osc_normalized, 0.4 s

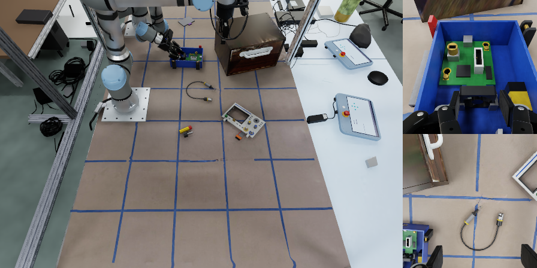R 538 -232 342, -3 -2 -100, 5 -100 2, 88. L 315 2 40, 78 -5 -62, -6 -100 1, 50. Camera 436 -1136 1006, 0 49 -87, 100 -1 0

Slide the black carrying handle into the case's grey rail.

[0.000, 0.000, 0.000, 0.000, 0.000, 0.000, -1.00, 0.001, -0.001, 0.483, 0.000, 0.000, 0.000, -0.13]
